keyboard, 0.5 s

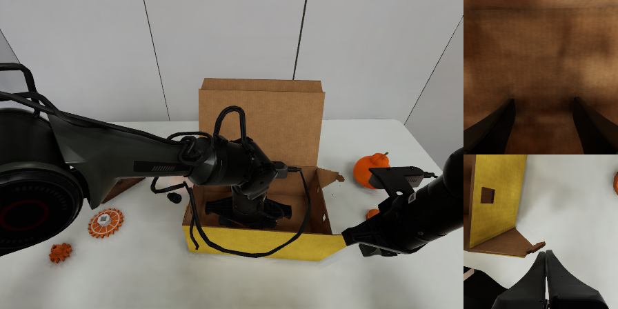R 226 411 203, -18 97 16, 97 15 16, 0. L 25 476 290, 2 98 18, 100 -1 -8, 60. Camera 491, -1 68 73, 100 2 0

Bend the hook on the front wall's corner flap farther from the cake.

R> a2 w14 e1 L> a1 f2 x1
